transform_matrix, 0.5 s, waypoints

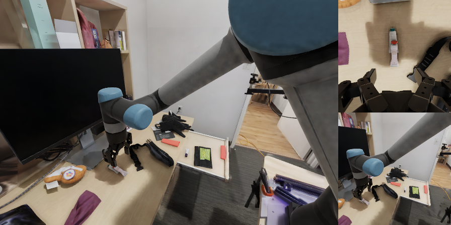R 662 133 97, 0 0 -100, 17 -98 0, 69. Camera 265 376 542, 49 -74 -46, -82 -57 4
matrix: 0.985 0.174 0.000 0.662 0.174 -0.985 -0.001 0.133 0.000 0.001 -1.000 0.097; gripper: 0.069

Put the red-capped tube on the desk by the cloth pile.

matrix: 0.985 0.173 -0.001 0.672 0.173 -0.985 -0.001 0.137 -0.001 0.001 -1.000 0.028; gripper: 0.032
